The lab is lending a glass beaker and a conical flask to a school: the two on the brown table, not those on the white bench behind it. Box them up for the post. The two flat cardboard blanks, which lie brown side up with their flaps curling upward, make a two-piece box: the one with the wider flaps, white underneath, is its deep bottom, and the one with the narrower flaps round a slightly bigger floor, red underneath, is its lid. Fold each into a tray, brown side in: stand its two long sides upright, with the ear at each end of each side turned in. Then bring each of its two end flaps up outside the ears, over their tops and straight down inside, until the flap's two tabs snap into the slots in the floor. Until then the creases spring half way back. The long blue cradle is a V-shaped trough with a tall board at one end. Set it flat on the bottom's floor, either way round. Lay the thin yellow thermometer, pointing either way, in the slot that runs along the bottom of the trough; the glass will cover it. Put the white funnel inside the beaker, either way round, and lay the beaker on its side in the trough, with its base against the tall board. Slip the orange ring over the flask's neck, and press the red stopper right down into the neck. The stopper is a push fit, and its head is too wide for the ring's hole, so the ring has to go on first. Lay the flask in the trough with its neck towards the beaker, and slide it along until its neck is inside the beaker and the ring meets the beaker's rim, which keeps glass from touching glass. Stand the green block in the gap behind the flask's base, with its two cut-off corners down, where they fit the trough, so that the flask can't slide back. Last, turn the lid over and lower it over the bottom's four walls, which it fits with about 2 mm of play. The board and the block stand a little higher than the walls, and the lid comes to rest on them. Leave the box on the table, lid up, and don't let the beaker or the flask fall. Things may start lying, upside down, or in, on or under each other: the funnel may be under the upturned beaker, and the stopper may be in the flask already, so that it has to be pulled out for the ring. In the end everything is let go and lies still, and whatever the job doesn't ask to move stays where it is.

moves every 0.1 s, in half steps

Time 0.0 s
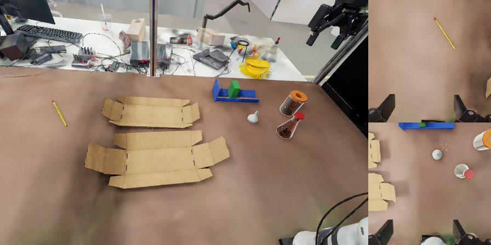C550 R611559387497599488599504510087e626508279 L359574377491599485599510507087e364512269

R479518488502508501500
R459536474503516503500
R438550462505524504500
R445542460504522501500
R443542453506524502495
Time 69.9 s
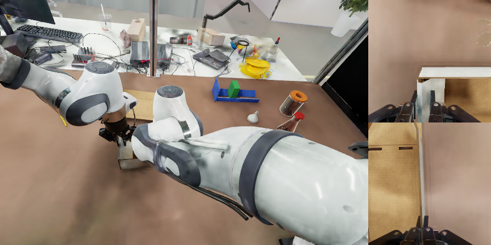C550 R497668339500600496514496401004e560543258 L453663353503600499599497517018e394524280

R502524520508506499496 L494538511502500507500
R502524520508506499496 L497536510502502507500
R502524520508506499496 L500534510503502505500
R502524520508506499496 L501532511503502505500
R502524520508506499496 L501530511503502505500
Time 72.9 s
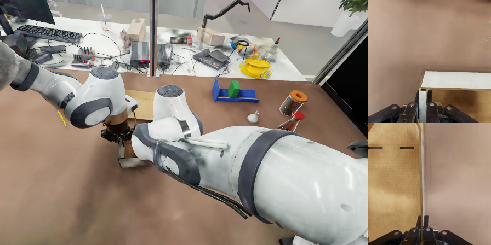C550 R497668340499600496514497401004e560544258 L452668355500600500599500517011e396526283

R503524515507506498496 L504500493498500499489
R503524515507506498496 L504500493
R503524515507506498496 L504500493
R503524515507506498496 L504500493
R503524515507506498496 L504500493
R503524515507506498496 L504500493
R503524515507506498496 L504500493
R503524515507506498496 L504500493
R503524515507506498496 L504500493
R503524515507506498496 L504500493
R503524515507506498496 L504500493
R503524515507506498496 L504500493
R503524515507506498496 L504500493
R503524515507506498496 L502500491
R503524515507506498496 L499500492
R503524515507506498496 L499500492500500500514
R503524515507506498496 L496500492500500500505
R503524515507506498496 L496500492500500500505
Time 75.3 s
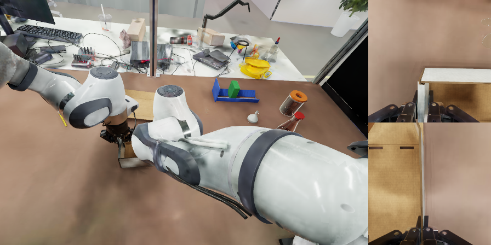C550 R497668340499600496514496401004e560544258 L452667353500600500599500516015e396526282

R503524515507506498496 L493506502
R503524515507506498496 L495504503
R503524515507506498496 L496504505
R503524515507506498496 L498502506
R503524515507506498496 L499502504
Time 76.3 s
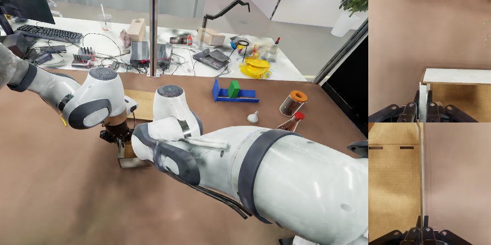C550 R497668340499600496514497401004e560544258 L452667353500600500599500517011e396526282

R503524515507506498496 L499502502500500500487
R503524515507506498496 L499502502499500502490
R503524515507506498496 L499502502499500502490
R503524515507506498496 L499502502499500502490
R503524515507506498496
R503524515507506498496
R503524515507506498496
R503524515507506498496
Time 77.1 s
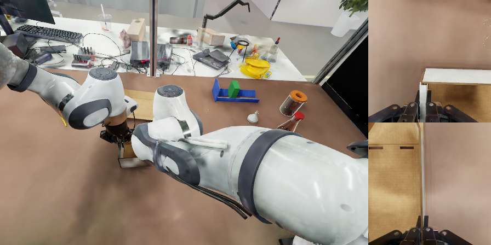C550 R497668340499600496514497401004e560544258 L452667353500600500599500517010e396526282

R503524515507506498496
R503524515507506498496
R503524515507506498496
R503524515507506498496
R503524515507506498496
R503524515507506498496
R503524515507506498496
R503524515507506498496
R503524515507506498496
R503524515507506498496
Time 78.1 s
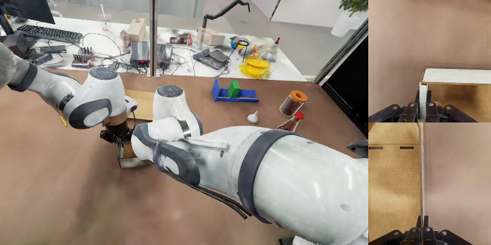C550 R497668340499600496514497401004e560544258 L452667353500600500599500517010e396526282

R503524515507506498496
R503524515507506498496
R503524515507506498496
R503524515507506498496
R503524515507506498496
R503524515507506498496
R503524515507506498496
R503524515507506498496
R503524515507506498496
R503518515507506498514 L499502502501500498514
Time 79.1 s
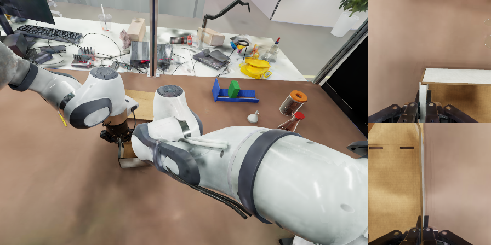C550 R497668340499600496514496401004e560544258 L452667353499600500599501517010e396526282

R503512515507506498509 L499502502501500498507
R503506515507506498521 L499502502501500498525
R500492518508506499512 L503498503501502498517
R496440520509508502511 L509462502503502497515
R495396519509508502500 L512428502503502497506
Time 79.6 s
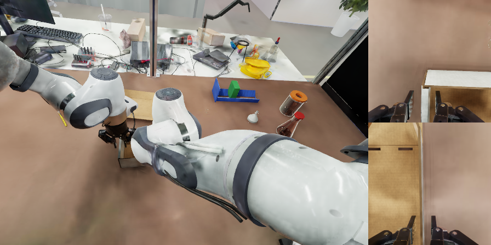C550 R497669340501600497514497401025e560544257 L451668354499600500598501517035e396526282

R510370516507506504500 L510400498
R528360507503506505500 L506380489
R557388500500506510493 L531404479497502500515
R588422497499506514493e580410485 L555436471497502500515
R602454493497504516494e580414488 L574468467497502500513
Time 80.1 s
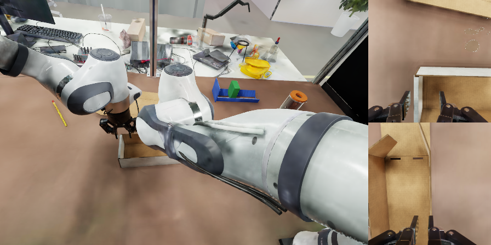C550 R501651343498600499513499401018e566535255 L457653355501600501599499517048e394522278

R612472494499502517495 L588490466496500502520
R611482491499500520495 L593500473496500502516
R607484490498500522495 L589504480497500503512
R608484488496500523494 L567526488497500503507
R608484486495500525494 L548544493
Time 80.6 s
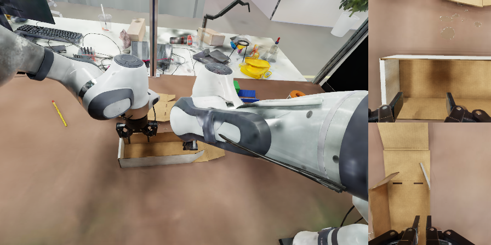C550 R519649345490599499515500401010e577525255 L472654351501600501599499516068e400525279

R604486485495500525495 L531554494
R605490480495500525495 L518566497
R604494477495500525495e623428542 L516574500
R600498476494500523495e617438540 L514574501
R570506475493500518500 L512574502
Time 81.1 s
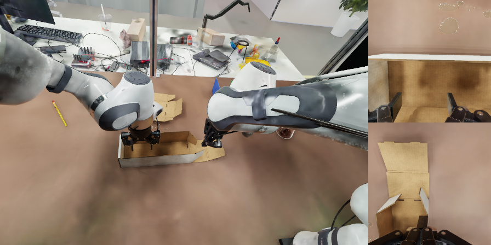C550 R536645346479598498517501402002e591515258 L474668350499600499599501517070e404532283

R543512476494502513500 L512570502
R521516478496502507500 L510554503
R512514482 L509542505
R511512486 L511532506
R515512491 L508526506
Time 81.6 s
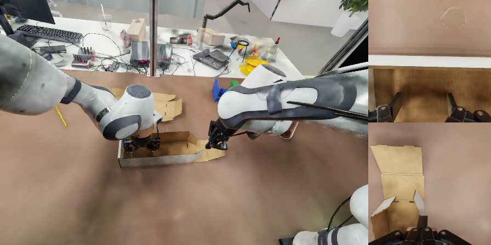C550 R539645344475597495518500402002e597513261 L474678350499600499599501516070e408538287

R514510493 L508524506
R510508498 L506518505
R504502498 L507518504
L507524504
L506530502
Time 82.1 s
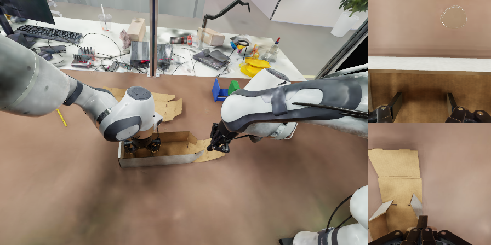C550 R540647343474596495517500401002e599512262 L474680350499600499599501516070e408539288

L506536502
L506540502
L506540502
L506540502
R502500504 L506540502
R502500504 L506540502
R502500504 L506540502
R502500504 L506540502
L506540502
L506540502
L506540502
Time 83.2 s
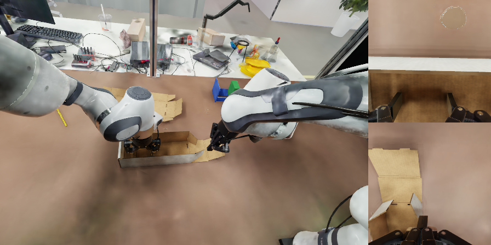C550 R540647343474597496517500401002e599512262 L474680350499600499599501516070e408539288

L506540502
L506540502
L506540502
L506540502
L506540502
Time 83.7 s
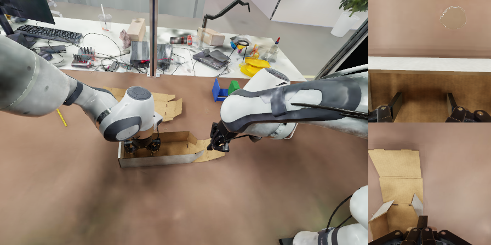C550 R540647344475597496516500401002e599512262 L474680350499600499599501516070e408539288

L506540502
L506540502
R498498499e503500500 L506540502
R496492499e507498498 L506540502
R492484501502500504498e514494499 L506540502
R490476502e523492498 L506540502
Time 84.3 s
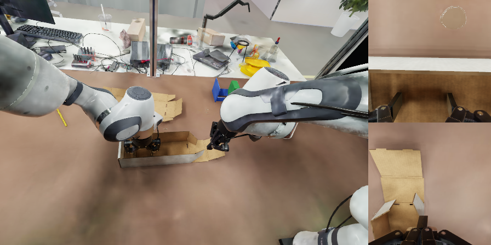C550 R540646344475597497516501401002e599512262 L474680350499600499599501516070e408539288

R486468501504500508498e534488500 L506540502
R484464500504500508498e543486502 L506540502
R481464495504500511498e552484509 L506540502
R482470493501500511498e559482520 L506540502
R483480489500500513498e561482530 L506540502
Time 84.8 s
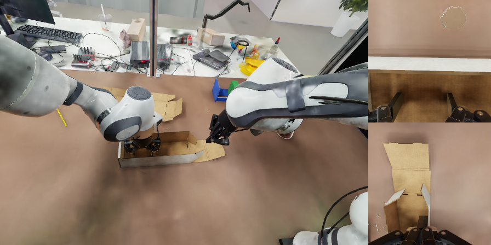C550 R537637346471596501516506402002e605510260 L474680350499600499599501516070e408539288

R489494485497500510498e559484541 L506540502
R494508482495502509498e554486550 L506540502
R495522481494502508498e549490556 L506540502
R499534479492502504498e540494562 L506540502
R504546477492500501498e530498564 L506540502
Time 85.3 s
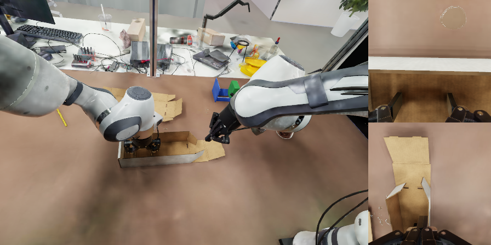C550 R536635346467594500516506401002e613508265 L474680350499600499599501516070e408539288

R506556477491500498498e520500563 L506540502
R511562478493500496498e510504563 L506540502
R512568479494502495498e501506558 L506540502
R517570480494502492498e495508553 L506540502
R518570481495500491498e489508548 L506540502
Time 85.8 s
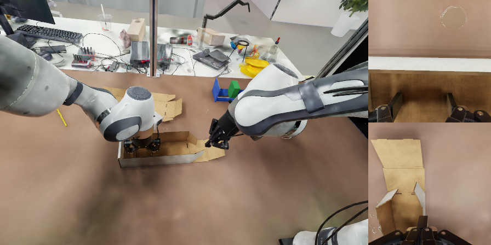C550 R537642343468595497515502401002e616508273 L474680350499600499599501516070e408539288

R520566483496500489498e486508543 L506540502
R520562485498500490498e483508536 L506540502
R520554485499500492498e484508528 L506540502
R519548487499500492498e485506524 L506540502
R516540487501500493498e488506518 L506540502
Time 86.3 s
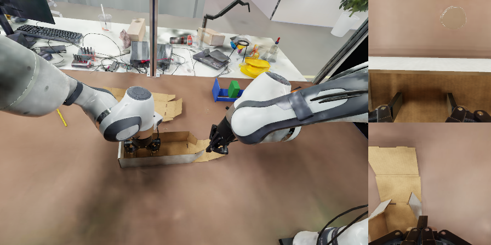C550 R539648342473596496515500401002e614509277 L474680350499600499599501516070e408539288

R512532489e490504512 L506540502
R509526489 L506540502
R509522489 L506540502
R509522489 L506540502
R509522489 L506540502
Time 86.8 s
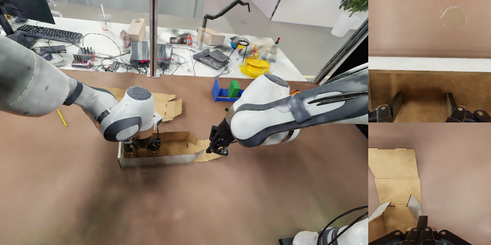C550 R540650342474596496515500401002e614509278 L474680350499600499599501516070e408539288

R508520491 L506540502
R505514494 L506540502
R503508497 L506540502
L506540502
L506540502
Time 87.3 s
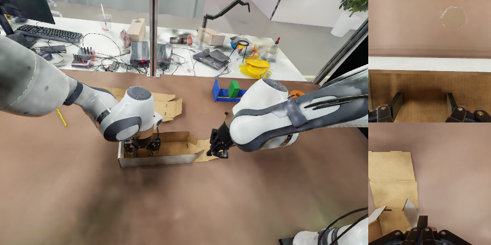C550 R541652341475597496515500401002e612510279 L474680350499600499599501516070e408539288

L506540502
L506540502
L506540502
L506540502
L506540502
L506540502
L506540502
L506540502
L506540502
L506540502
L506540502
L506540502
L506540502
L506540502
L506540502
L506540502
L506540502
R500510500 L506540502
R500520500499500502498 L506540502
R499542504 L506540502
R497562510 L506540502
R497580513 L506540502
R494590516 L506540502
R491572514 L506540502
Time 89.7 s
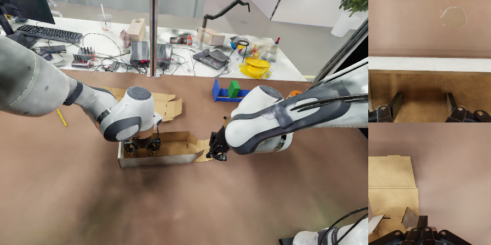C550 R542660342475597497515501401002e609512285 L474680350499600499599501516070e408539288

R488550511 L506540502
R480530527 L506540502
R473516545 L506540502
R465512554 L506540502
R461514556 L506540502
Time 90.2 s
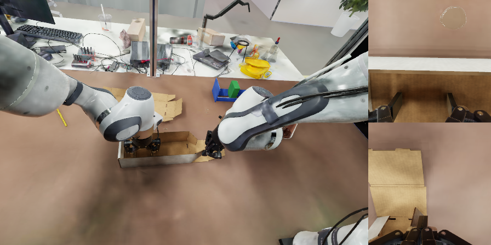C550 R538663347474596498515502401002e606514291 L474680350499600499599501516070e408539288

R456518547 L506540502
R451520537494500498498 L506540502
R460520524494500498498 L506540502
R471520513 L506540502
R494494501 L506540502
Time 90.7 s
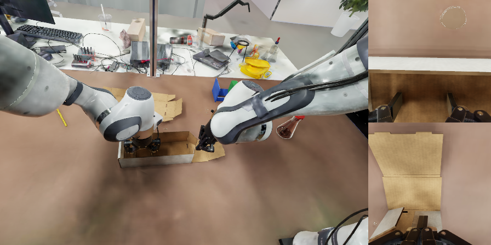C550 R532663353474596498515502401002e604517295 L474680350499600499599501516070e408539288

R512466492 L506540502
R518442497 L506540502
R523424501497500495498 L506540502
R514420524499500486498 L506540502
R506424546499500479498 L506540502
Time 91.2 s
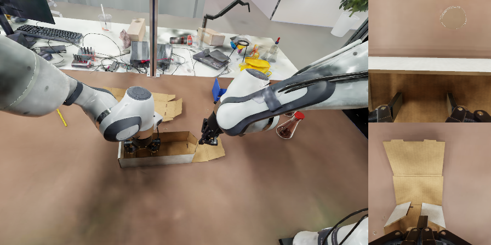C550 R534653356477597497516501401002e607514290 L474680350499600499599501516070e408539288

R498448540498500483498 L506540502
R494474523498502490498 L506540502
R496498505497502495498 L506540502
R499510494497500495498 L506540502
R501512493495500496498 L506540502
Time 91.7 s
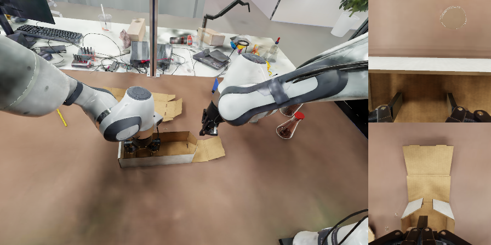C550 R534647361481598499515502401002e608513289 L474680350499600499599501516070e408539288

R501512493495500496498 L506540502
R500510497 L506540502
R497508500 L506540502
R496504502 L506540502
R497502503 L506540502
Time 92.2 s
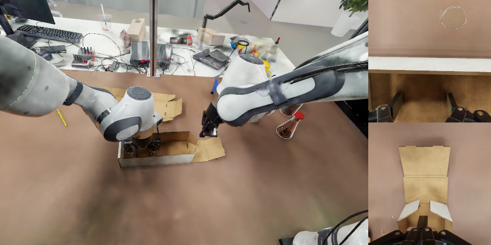C550 R534648360482598497515500401002e608513289 L474680350499600499599501516070e408539288

L506540502
L506540502
L506540502
L506540502
L506540502
R527508505499500504498 L506540502
R556518507499500507498 L506540502
R582526511498498512498 L506540502
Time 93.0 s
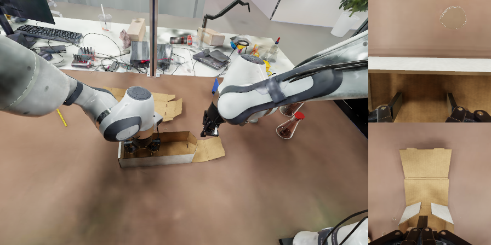C550 R537650361482598496515498401002e608514290 L474680350499600499599501516070e408539288

R572522507500498510498 L506540502
R578522510503500513498 L506540502
R579520508504500514498 L506540502
R589522506503500515498 L506540502
R574514504504500511498 L506540502
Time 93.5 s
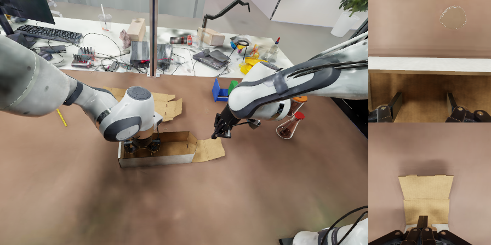C550 R550655363476597493515497401002e611514292 L474680350499600499599501516070e408539288

R580514504504500511498 L506540502
R581514505505500512498 L506540502
R594518505506500515498 L506540502
R577512504507500511498 L506540502
R574524504507500511498 L506540502
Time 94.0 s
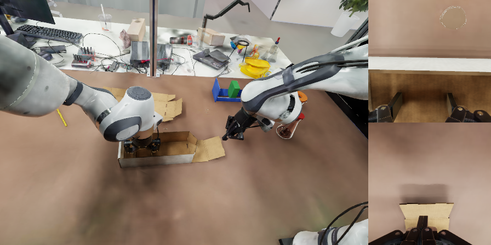C550 R563659366469595492515497401002e614514294 L474680350499600499599501516070e408539288

R566536502505500512498 L506540502
R548556498504500514498 L506540502
R535576498504500511498 L506540502
R520588498502500510498 L506540502
R508594499504500508498 L506540502
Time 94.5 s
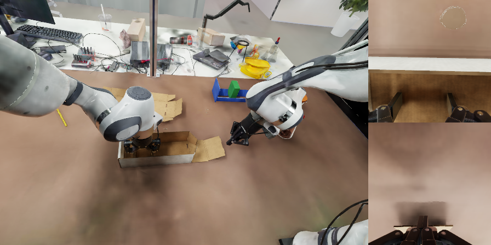C550 R569668365461592491516497401002e614517300 L474680350499600499599501516070e408539288

R502570504503500505498 L506540502
R502544510505502504498 L506540502
R504522514506502502498 L506540502
R505508512507502501498 L506540502
R496500507507502501498 L506540502
